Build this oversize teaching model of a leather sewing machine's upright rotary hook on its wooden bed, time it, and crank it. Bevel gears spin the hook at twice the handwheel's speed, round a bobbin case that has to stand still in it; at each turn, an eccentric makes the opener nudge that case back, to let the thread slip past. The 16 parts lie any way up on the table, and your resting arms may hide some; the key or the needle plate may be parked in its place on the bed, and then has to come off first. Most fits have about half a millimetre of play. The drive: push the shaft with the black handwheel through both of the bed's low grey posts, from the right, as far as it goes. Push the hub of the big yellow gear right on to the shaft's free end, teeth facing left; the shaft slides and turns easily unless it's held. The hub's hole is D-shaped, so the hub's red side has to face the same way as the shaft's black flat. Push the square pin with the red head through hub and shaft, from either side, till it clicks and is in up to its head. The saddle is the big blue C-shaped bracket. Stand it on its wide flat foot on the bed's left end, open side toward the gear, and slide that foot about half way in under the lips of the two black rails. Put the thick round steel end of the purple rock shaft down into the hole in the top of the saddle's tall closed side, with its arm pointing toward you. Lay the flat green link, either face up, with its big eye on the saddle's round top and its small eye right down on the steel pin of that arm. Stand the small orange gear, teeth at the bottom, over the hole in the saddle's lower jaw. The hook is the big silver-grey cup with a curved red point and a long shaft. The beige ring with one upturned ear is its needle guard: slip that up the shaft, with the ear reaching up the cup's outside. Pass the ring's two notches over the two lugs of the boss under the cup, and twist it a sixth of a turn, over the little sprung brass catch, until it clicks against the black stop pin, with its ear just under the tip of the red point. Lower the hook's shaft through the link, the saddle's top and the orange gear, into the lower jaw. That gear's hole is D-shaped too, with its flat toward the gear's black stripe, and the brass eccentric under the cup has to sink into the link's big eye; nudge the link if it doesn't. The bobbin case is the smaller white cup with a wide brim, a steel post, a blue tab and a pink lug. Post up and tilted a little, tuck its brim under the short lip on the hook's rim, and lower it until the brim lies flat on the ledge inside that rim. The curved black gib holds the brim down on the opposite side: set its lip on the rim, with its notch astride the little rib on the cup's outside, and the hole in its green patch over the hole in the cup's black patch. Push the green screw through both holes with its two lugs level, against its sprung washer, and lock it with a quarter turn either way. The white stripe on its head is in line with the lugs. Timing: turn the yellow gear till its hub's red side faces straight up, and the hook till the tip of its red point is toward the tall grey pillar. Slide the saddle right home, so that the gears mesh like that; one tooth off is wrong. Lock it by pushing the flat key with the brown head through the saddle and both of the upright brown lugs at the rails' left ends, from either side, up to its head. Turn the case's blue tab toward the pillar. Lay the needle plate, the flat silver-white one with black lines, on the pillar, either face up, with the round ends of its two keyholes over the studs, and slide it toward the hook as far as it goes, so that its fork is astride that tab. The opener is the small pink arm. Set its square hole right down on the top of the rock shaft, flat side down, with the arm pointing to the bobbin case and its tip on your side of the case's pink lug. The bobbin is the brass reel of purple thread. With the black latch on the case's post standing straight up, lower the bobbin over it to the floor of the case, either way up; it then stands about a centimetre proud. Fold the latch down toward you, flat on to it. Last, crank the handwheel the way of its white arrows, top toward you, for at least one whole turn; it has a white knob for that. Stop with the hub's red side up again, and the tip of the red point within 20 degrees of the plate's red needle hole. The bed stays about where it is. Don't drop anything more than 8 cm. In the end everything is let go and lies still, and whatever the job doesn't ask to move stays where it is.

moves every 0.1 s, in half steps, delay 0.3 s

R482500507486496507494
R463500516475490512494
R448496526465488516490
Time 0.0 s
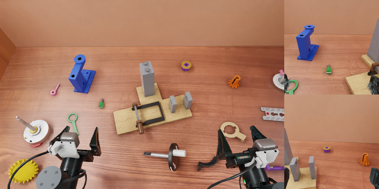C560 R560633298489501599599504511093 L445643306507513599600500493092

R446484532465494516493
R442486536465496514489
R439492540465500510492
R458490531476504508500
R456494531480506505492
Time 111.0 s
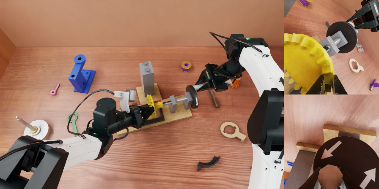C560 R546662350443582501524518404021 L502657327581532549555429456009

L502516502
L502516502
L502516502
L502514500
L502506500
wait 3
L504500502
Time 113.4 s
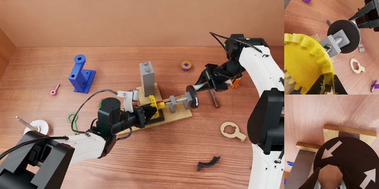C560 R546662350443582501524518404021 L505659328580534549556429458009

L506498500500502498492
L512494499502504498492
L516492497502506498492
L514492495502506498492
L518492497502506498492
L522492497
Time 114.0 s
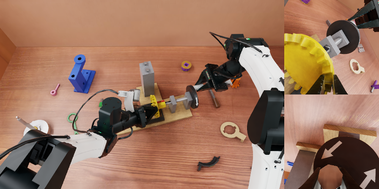C560 R546662350443582501524518404021 L505659328581533549555428457009

L524492498
L524492498
L524492498
L522492499
L522492497
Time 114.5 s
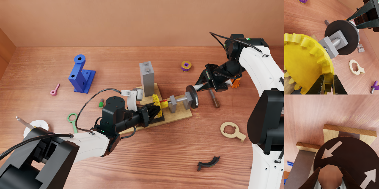C560 R546662350443582501524518404021 L508659329581533548555429457008

L524492496
L518492497
L514492495
L510492495
L510492495
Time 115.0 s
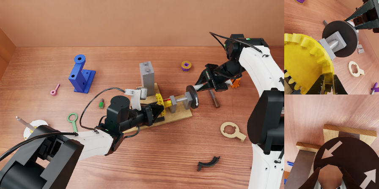C560 R546662350443582501524518404021 L511659329581533549555429457009

L510492495
L510490495
L510492495
L510492495
L510490495
L510492495
L510492495
L510492495
L510492495
L510492495
L510492495
L510492495
L510492495
L508492495
L508492495
L508492495
L502498498500502498492
L498502498498500500492
L494506500498498502492
L490510503496496502492
L490510503
L490510503
L490510503
L490510503
L490510503
L492508501
L492508501
L492508501
L492508501
L492508501
L494508500
L500502498500500500492
L506496496502502500492
L504498498502502500514
L502498498502502500512
L502498498502502500509
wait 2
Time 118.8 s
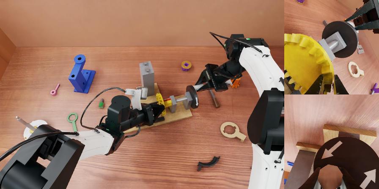C560 R546662350442582501523518404021 L511659330581533549555428457020

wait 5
L492496497
L482494493502498500500
L469488486
L458484475
L436482466500496506500
L423488459501492510500
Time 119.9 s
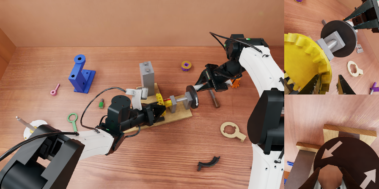C560 R546662350442582501523518404021 L511658329581533548554428456020

L417496457501486522500
L415508460502480532500
L412514466505476540500
L404518472507474544500
L398522475505474548500
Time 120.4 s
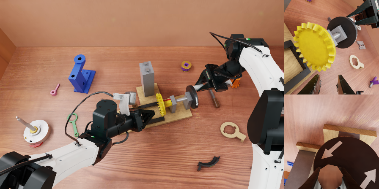C560 R546662350442582501523518404021 L499656320576541550562432461020

L396526475503474550500
L396526475499478550506
L394528473497480552506
L394524475495482550505
L398514479495486550500
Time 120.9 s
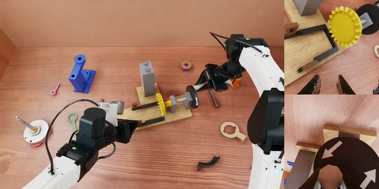C560 R546662350442582501523518404021 L483658313556561556582451471022

L427502495500490536500
L430494499500494536500
L419498489495494538500
L433498492496494530500
L429496493496498532500
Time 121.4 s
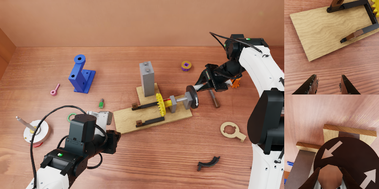C560 R546662350442582501523518404021 L467663305534579551594472480026

L421498483488498535500
L433498488492498531500
L431500489490502531505
L420504479482504533505
L433506482484504527500
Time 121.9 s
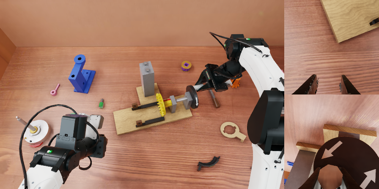C560 R546662350442582501523518404021 L454665300518589542598488483026

L431504483482508527500
L422506475476508528500
L435504480482506525500
L430506479478512524500
L422506473472514524500
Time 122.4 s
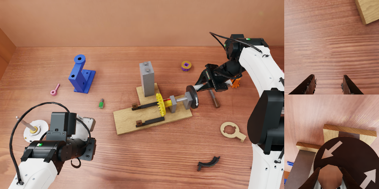C560 R546662350442582501523518404021 L442667295506596528598499482031

L434506478477510520500
L432506474475514520505
L424506467469516518505
L434504472473512516500
L438504472473516514500
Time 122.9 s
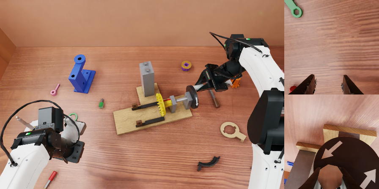C560 R546662350442582501523518404021 L430669291498599510597505475034

L440502472475516512500
L436504472473514510500
L452502477479512509500
L460500479482512507500
L462500478482510505500
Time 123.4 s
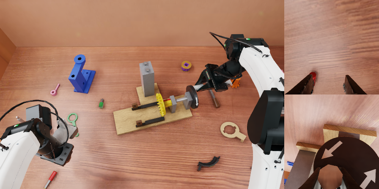C560 R546662350442582501523518404021 L420670287494600495595504468035

L462500478482508505500
L467502480484506505500
L471500480486506505500
L473498480486504505500
L473498480486504505500
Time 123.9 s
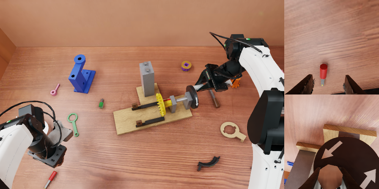C560 R546662350442582501523518404021 L415671284493599486593502462035

L473500482486504505500
L477498484488502505500
L483498485490502505500
L487496487492500505500
L489496487494500504500
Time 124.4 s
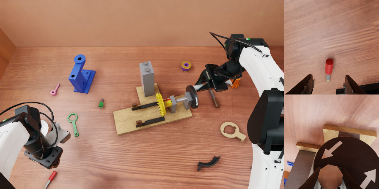C560 R546662350442582501523518404021 L412672283492598481591500460035

L489496489494498504500
L489498489494498504500
L489498489494498504500
L489498489494498502500
L491498489494498502500
L491496489494498504500
L491496489494498504500
L491496489494498504500
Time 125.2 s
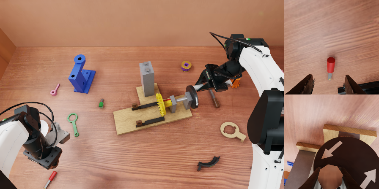C560 R546662350442582501523518404021 L411672283492598480591499459035

L491496489494498504500
L491496489494498504500
L491496489494498504500
L491498493
L494500494
L496500496
L498500496
hold
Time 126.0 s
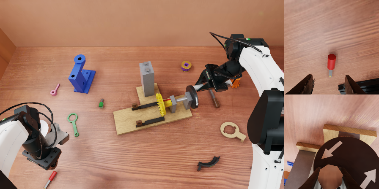C560 R546662350442582501523518404021 L410671282490597478591500459035

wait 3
L497522486506502498500
L494540476510504495500
L500550464510508493500
L510536467505510492500
L513532479503510492500
L513532487503508492500
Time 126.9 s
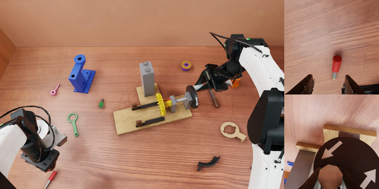C560 R546662350442582501523518404021 L407676279489598481592502460035

L515534485503506492500
L517534483501506492500
L517532483501506492500
L517528485499504492500
L517528485499504490500
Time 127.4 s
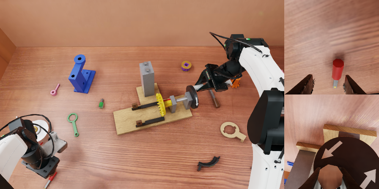C560 R546662350442582501523518404021 L406680277489598484590504458035

L517530487499504490500
L519530487499504492500
L519524487499504492500
L519518487497502492500
L519514489499502492500
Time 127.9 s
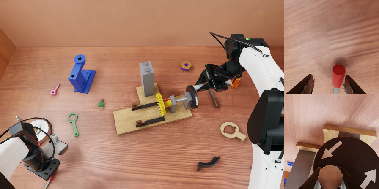C560 R546662350442582501523518404021 L406683277489598485590504457035

L517514491499502492500
L517514491499502492500
L517514491499502492500
L517514491499502492500
L517512491499502492500
L517512491500502494500
L516510493500502494500
L514510493
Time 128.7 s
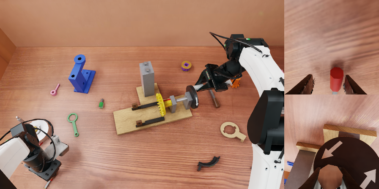C560 R546662350442582501523518404021 L406684276490598484590502456035

L512510493
L512508493
L512508493
L514510493
L512508493
L512508493
L512508493
L512508493
L512508493
L512508493
L512508493
L510506495
L506504500
hold
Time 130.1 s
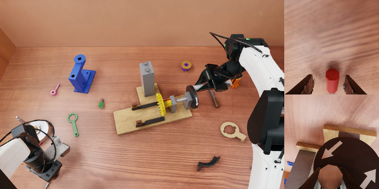C560 R546662350442582501523518404021 L408685275491598484590501456035

hold
hold
L502502500500500500464
L502502500500500500464
L502500500500500500486
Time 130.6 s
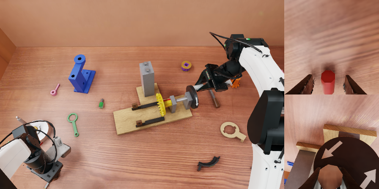C560 R546662350442582501523518404021 L408685275492598484590500456035

L502500500500500500487
L502500500500500500487
L502500500500500500487
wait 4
L504472502
L508444503500500502490
L526426526509498515490
L536418562520498529490
L555416575526492536490
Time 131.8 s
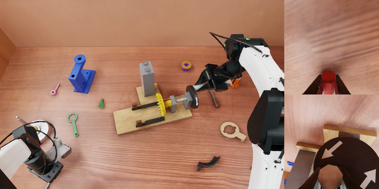C560 R546662350442582501523518404021 L411684272495598480590495456013

L565416576529482540490
L569414578535476542490
L571414579541470541490
L571412579547468539490
L574410581552468535490
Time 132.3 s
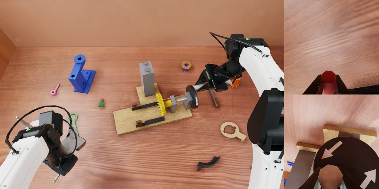C560 R546662350442582501523518404021 L426670282479597491585514449013

L574412581556468530490
L576412581558470526490
L578410581562472522490
L580408581565474518490
L580408581567476512490
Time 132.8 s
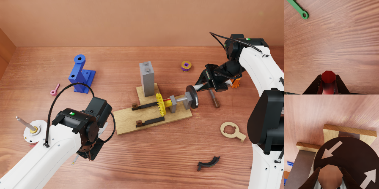C560 R546662350442582501523518404021 L445656295461591511583540461013

L582408581569478505490
L581408579568482501490
L579408577568484499490
L577408575566486496490
L577408573564486492490
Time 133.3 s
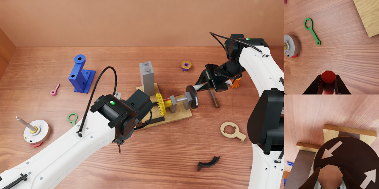C560 R546662350442582501523518404021 L464643308454581536583554483013

L577408569563488488490
L577410567561490486490
L576410565559492482490
L578410565559494480490
L576410561557494478490
